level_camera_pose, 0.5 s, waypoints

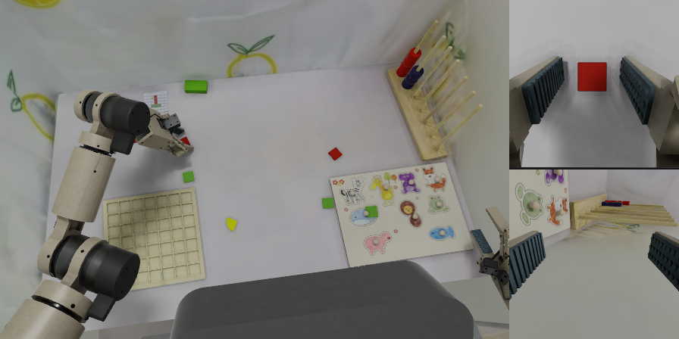R 465 775 152, -12 35 93, -7 -94 35, 76. L -177 885 376, 35 92 19, 47 0 -88, 46. Camera 904, 0 95 32, 100 0 0
R616694288488535593493406535076 L456721344535592519547500412046

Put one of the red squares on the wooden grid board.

L456722344534592518548500412019
